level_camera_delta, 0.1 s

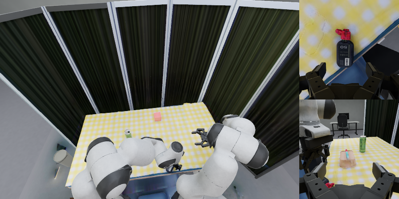R 318 912 454, -99 17 -2, -2 3 100, 85. L 137 1041 301, 0 100 -1, 81 0 -59, 76. Camera 1138, -2 72 70, 100 3 0

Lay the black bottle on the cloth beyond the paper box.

R506505501503498499501 L500500500500500500501
